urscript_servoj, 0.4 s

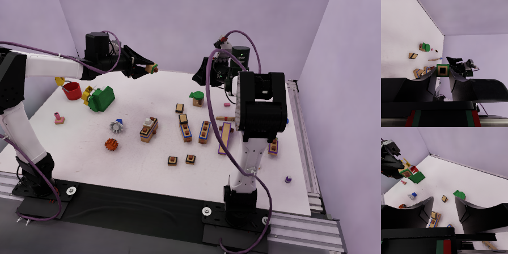R joints 7 95 59 19 -40 6, 443 -140 202, 65 73 -20, 67 -68 -29, 61. L joints -20 95 63 15 22 -75, 432 57 231, 73 -63 -27, 9 -30 95, 31. Camera -346 -219 727, 70 11 -71, 15 -99 0
servoj([0.1242, 1.6498, 1.0311, 0.3389, -0.7028, 0.1108]) # right
rq_move(88) # right
servoj([-0.3458, 1.6557, 1.1028, 0.2535, 0.3860, -1.3048]) # left
rq_move(170) # left

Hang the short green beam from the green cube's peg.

servoj([0.0423, 1.7284, 1.1167, 0.0600, -0.5608, 0.0426]) # right
servoj([-0.3350, 1.6233, 1.1224, 0.2036, 0.3846, -1.2591]) # left
rq_move(203) # left
